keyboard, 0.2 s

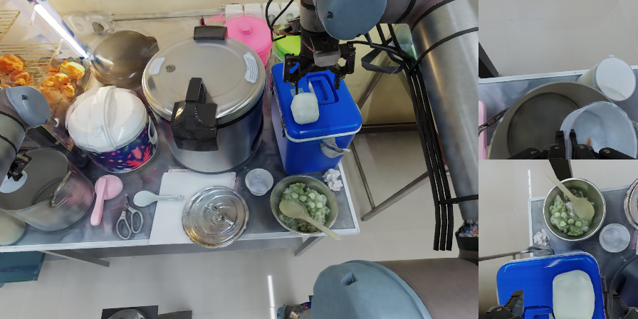R 183 450 451, 19 98 -3, -98 19 2, 87. L -628 621 305, -22 94 -25, -97 -20 12, 7. Camera 874, -1 87 49, 100 1 0

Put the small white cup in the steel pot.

-
